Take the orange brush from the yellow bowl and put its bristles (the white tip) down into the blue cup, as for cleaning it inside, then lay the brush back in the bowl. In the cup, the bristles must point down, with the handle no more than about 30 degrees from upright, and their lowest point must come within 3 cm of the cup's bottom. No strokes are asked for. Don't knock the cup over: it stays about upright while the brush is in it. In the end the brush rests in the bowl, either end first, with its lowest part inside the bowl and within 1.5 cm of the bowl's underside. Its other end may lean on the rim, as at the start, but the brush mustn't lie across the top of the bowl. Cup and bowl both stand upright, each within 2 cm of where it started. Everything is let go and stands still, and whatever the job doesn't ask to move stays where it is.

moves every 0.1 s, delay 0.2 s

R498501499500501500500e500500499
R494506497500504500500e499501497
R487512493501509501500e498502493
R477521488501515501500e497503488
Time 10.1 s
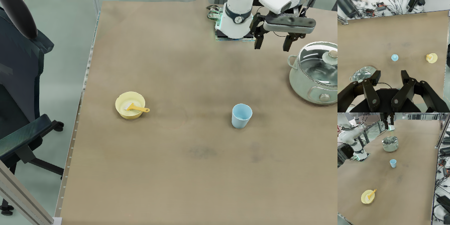C556 R579694437500600500401500510064e581638555

R467530483501521502500e495504484
R457538480501526504500e494506480
R450545479501531505500e493507477
R444551479501535506500e493508475
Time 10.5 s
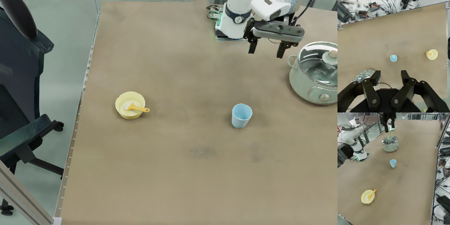C556 R572701434500600502404499527064e580639551

R439556481501538508500e492510473
R434560484501540509500e492511471
R431563487500542510500e492513470
R429565491500543512500e492514470
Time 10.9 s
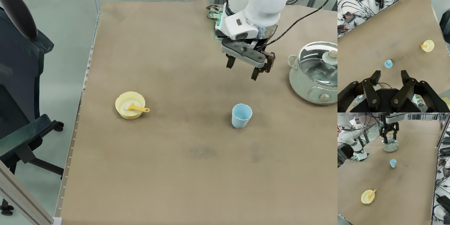C556 R554717428495600505420493559064e578642543

R427566496500544513500e492516469
R427565501499544514500e493517469
R426564506499544515500e493518470
R426562511498543516500e493519471
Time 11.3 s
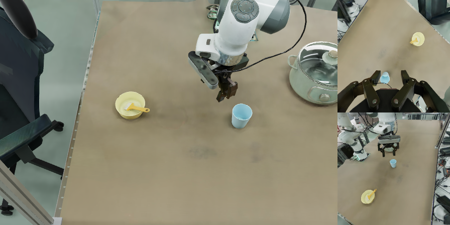C556 R532737427488599509454486588064e575646534

R427559515498541517500e493520472
R429555518497539518500e494520473
R433551521497537518500e495520475
R437546523496535518500e496519477
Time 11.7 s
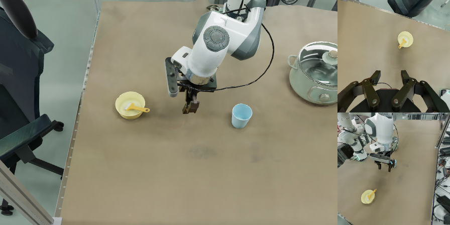C556 R507758432477596516502484599064e572653524

R442540524496532518500e496518479
R447534524496528517500e497517481
R453529522496525515500e498515484
R460523520496521514500e498514486
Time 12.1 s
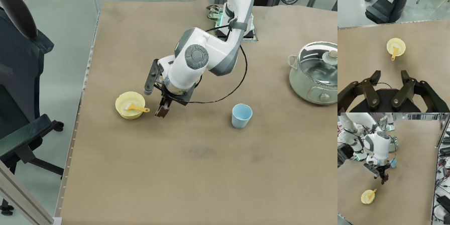C556 R491770439469593521533489594064e570658519

R467518517497517512500e499511489
R475512514498513510500e500508492
R483507509498509508500e501505495
R490502505499505505500e502502498
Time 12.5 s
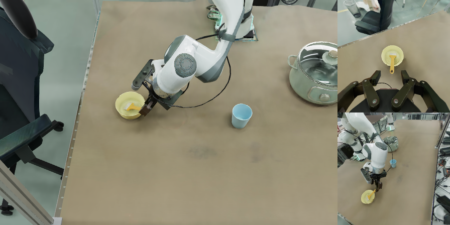C556 R480777445464590526552497585064e569662515

R495499502499502504500
R498498501
R498498501
R499499501
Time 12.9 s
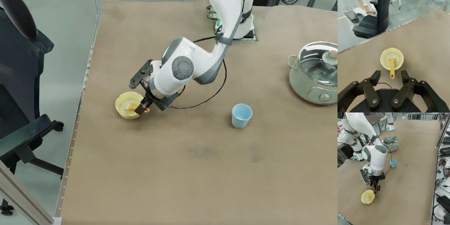C556 R478778445462589526555499584064e569663514

R498499502
R499499502
R500499502
hold
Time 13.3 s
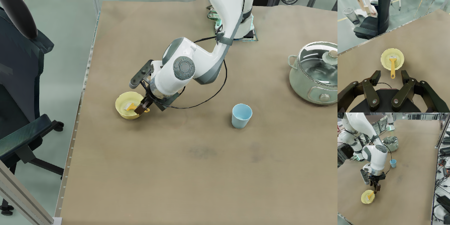C556 R478777445461588526555500584064e569663514

hold
hold
hold
R503509502
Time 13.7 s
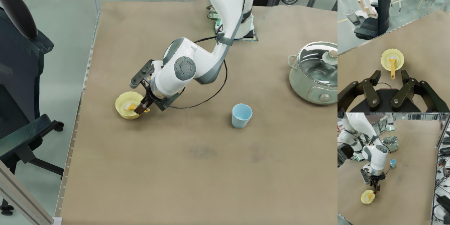C556 R478778445460588526555500584064e569663514

R505519503500499499500
R505529503
R504536502
R502533500
R500528498
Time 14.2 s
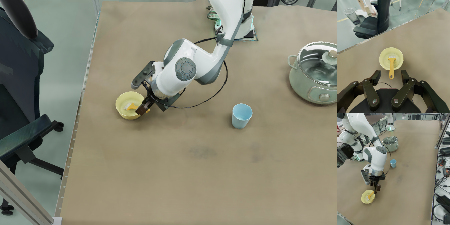C556 R479784447460588526554500584064e570664512

R499520497
R499514496
R499509496
R500507495
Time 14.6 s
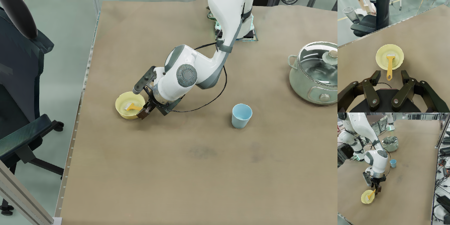C556 R479789447460588526554500584064e570666511

R500506496499500499495
R500506496499500499495
R500506496499501499460
R500505497500501499460
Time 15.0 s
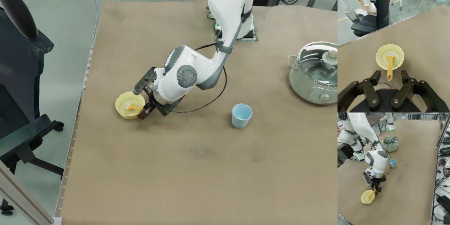C556 R479789447459588525553500585057e569666510

R500505497500501499460
R499503497500500499460
R498502497500500499460
R498500497500500499464
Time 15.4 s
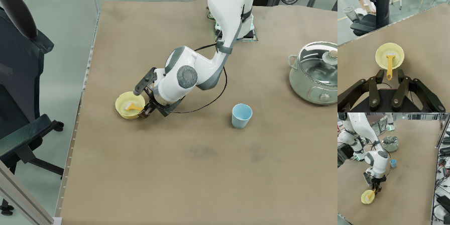C556 R480790447460588526554500584032e569667510

R498499497500500500471
R500499498500500500478
R501499499500500499483
R502499500500500499483
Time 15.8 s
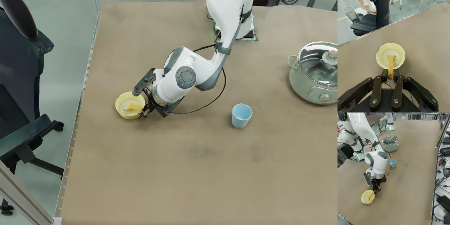C556 R479790446460588525554500584017e569667510

R502489501500500499483
R501479502
R502467503
R502456505
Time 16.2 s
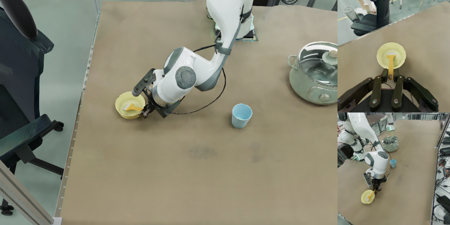C556 R479790445460588525554501584017e569667510

R503448506
R504445508
R505458509
R506473509
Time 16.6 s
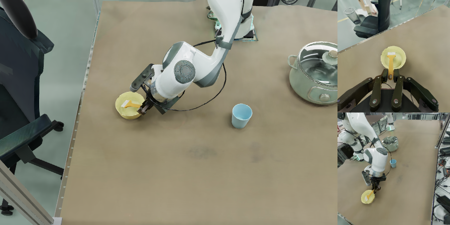C556 R478779444461589524555501584017e569664513

R505486510
R504494510503499501490
R503496510503499501490
R503496510503499501490
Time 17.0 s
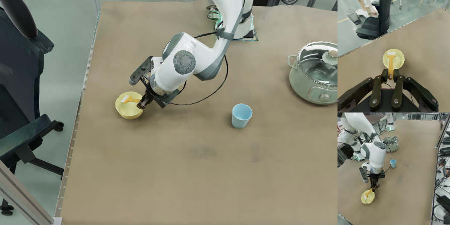C556 R478773444462589524555501584017e569661516

R502496509
R501496507
R501496505
R501496503
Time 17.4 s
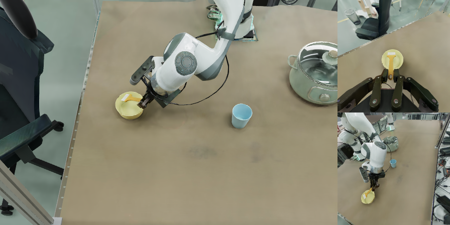C556 R479773445461588526554500584017e570660516

R501497502
R501498501
hold
hold
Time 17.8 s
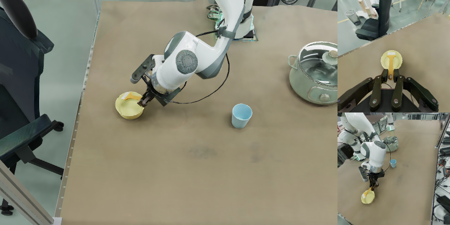C556 R479772446460588526554500584016e570660517

hold
R500501498
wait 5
R510501495498500498490e501497503
R541499486493501491490e505488513
R586494473485501482490e511474528
R636484464478502471490e516460548
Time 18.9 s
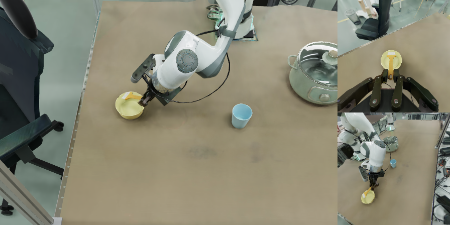C556 R481772446461589525554500584016e571658519

R614482474481501476490e514464545
R637469479479500472490e514458560
R654458487477500467490e512457573
R620467494481500473490e507467560
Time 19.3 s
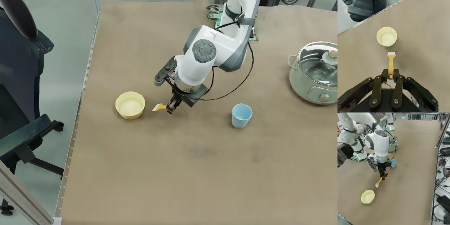C556 R521767434488599507555501584016e575649529

R629457501481500473490e506468569
R626454510482500473490e504473571
R621455514483500474490e502478569
R590463516487500480490e501484558
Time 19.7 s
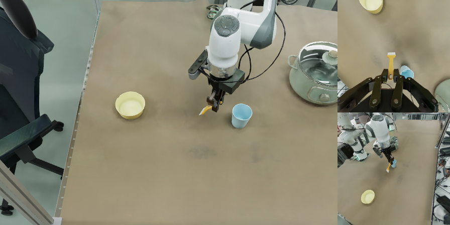C556 R562755432516598491553499585016e578641545

R549477514491501488490e499490540
R518489508494503493490
R501498502496503496490
R497501497497503497490
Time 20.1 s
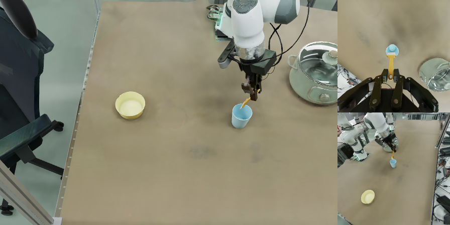C556 R580747437528595485552499586016e578638556

R496501495497503498490
R496500494497503498490
R496500495497503498490
R498500497
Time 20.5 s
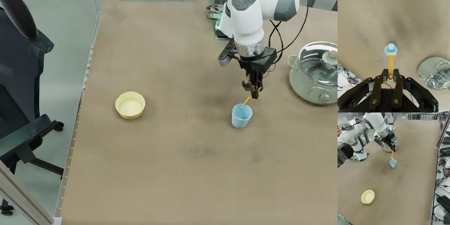C556 R580747436529594483553499585016e578637558

hold
hold
hold
hold
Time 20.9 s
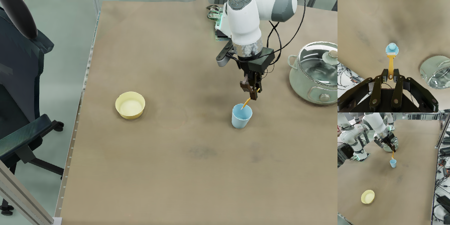C556 R579748436530594481554500584016e578637558

R500511500
R500522501
R499533500
R498541499
R498545497
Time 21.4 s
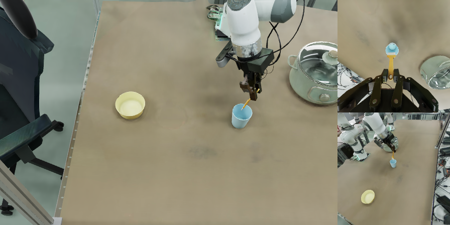C556 R580751436530593480554500584016e578638557

R498546495
R499545494
R500544494
R501537494
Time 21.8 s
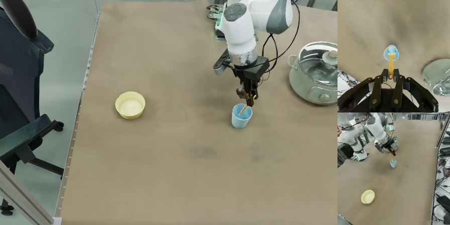C556 R579763437530593480555500584016e579639551

R502531495
R502522495
R503515495
R503510495
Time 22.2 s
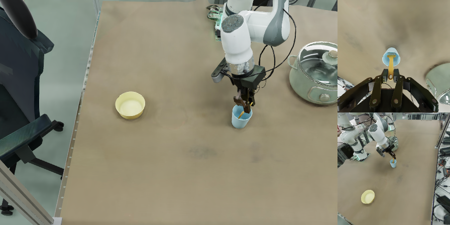C556 R578772437530593480555500584016e580641546

R503507495
R503505496
R504504497
R504501498
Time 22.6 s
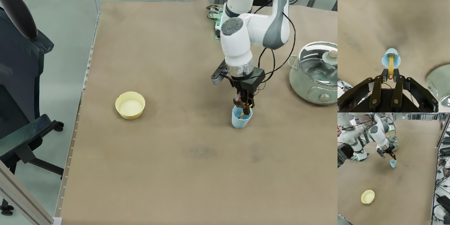C556 R579773437530593480555500584016e580641544

R505499499
R504491500
R504483501
R503469501
R502457502
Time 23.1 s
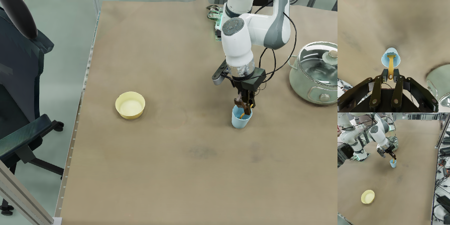C556 R579772436530593480554500584016e580641546

R502449503
R501445503
R499445504503500500490
R497447505504500500490
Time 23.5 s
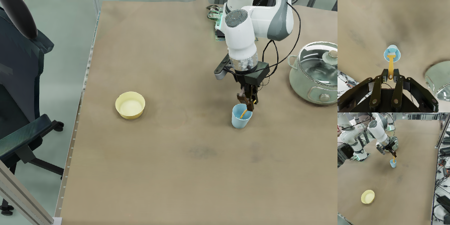C556 R580761435530593478554502584016e579639551

R496463505504501501490
R495478505504501501490
R495492506504501501490
R495499506505501501490
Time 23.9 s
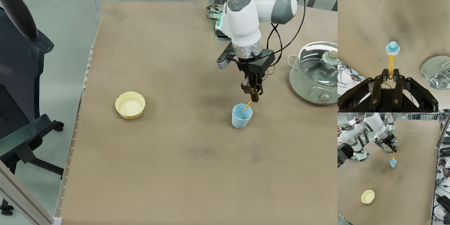C556 R581748435531592478553503585016e578637558

R495500506505501502490
R494500505505501502490
R495499503503501501490
R497498500
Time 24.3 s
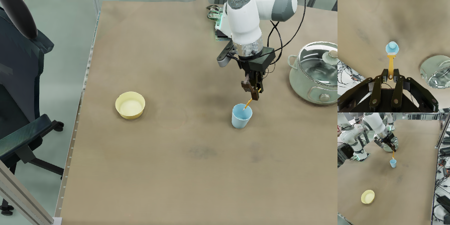C556 R580748436530593480554501584016e578637559

R498499499
hold
hold
hold
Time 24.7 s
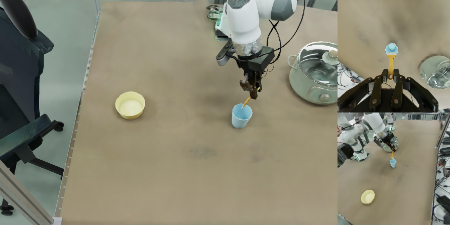C556 R579747436530593481554500584016e578637559

hold
hold
hold
hold
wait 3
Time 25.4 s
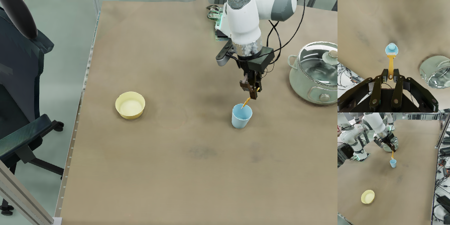C556 R578748436529594481554500584016e578638556

hold
R490504498501500502490e500501494
R462515494504500508490e500504480
R419531490509501516490e498510459
R373547491514502525490e495519437
R396540493512502520490e496517445
R374546498516503524490e494526434
R354545508521501529490e491535427
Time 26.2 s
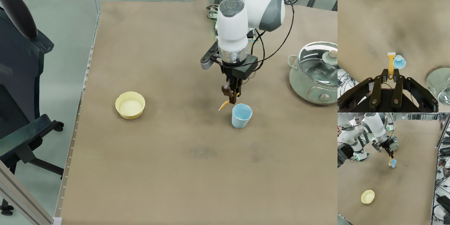C556 R551757435511599489555503583016e577641548

R385532507517501523490e492530442
R371530516520501526490e488537439
R370523523522500527490e486542442
R373516527522499527490e486543446
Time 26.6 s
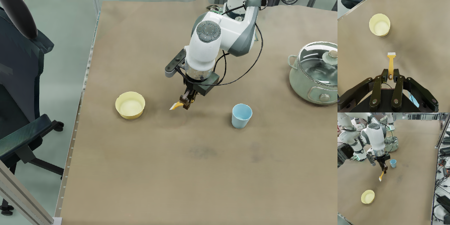C556 R508768440482598509556502583016e573650529

R401510521518499521490e488537457
R442506509511499513490e492526472
R476502500506499506490
R495498496503499503490
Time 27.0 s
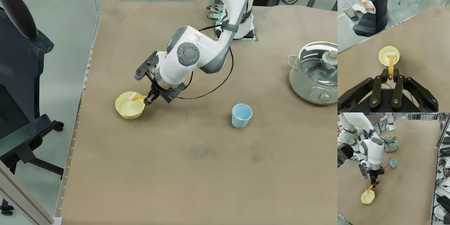C556 R479772447462589525555500583016e571658519

R501496497
R502496499
R502498500
R503499500
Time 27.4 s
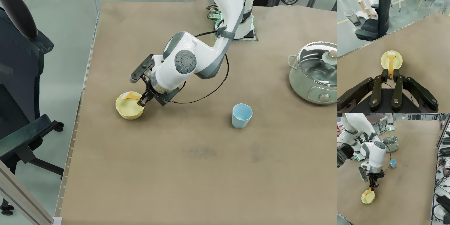C556 R478772446460588526555500584016e570660516

R502500500
R502500500
hold
hold
